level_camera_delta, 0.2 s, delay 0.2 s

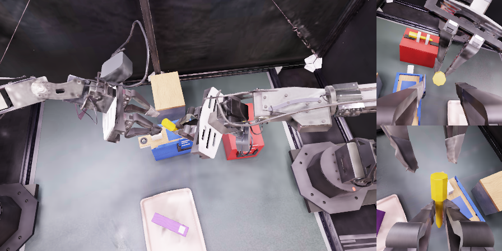R -25 508 237, -65 74 14, 21 0 98, 9. L -73 471 241, 81 59 0, 21 -29 -93, 40. Camera 732, 0 90 44, 100 0 0

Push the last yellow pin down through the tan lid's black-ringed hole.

R500500500500500500491 L516510501501499500499
